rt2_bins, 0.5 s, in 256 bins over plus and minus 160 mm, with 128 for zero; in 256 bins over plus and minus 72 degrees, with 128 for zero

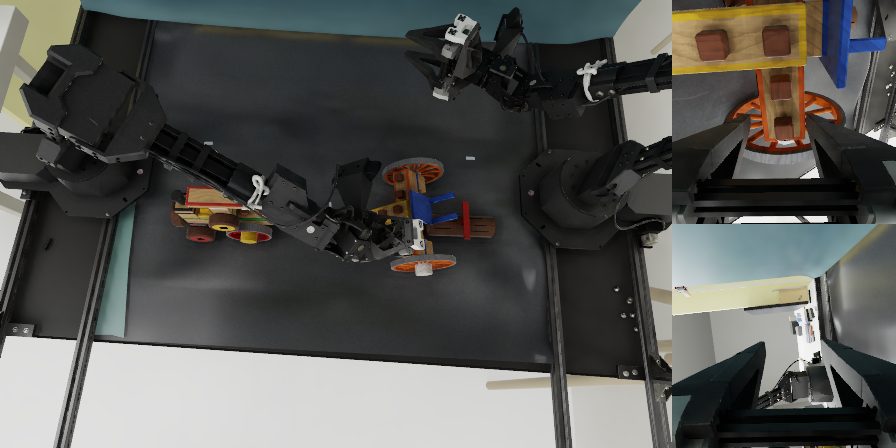R 195 -119 198, 49 87 -11, -7 -9 -99, 40. L -135 -126 97, 11 -65 -75, 2 -75 66, 40. Camera -307 -14 811, 27 1 -96, 7 -100 1

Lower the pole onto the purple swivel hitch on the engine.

0 128 128 128 128 128 128 97 127 135 137 128 128 128 104
